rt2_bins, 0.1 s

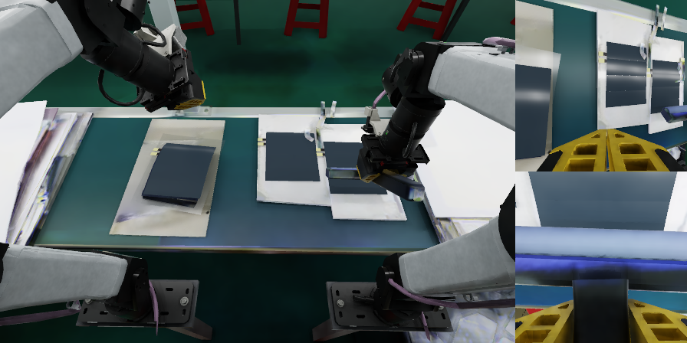R 220 -230 104, -7 4 -100, 2 -100 -5, 29. L 297 118 239, 40 -43 -81, 1 -88 47, 0. Camera -84 -1 553, 58 2 -82, 2 -100 -1

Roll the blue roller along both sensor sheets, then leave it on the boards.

0 128 128 126 128 128 128 255 128 128 128 128 128 128 255
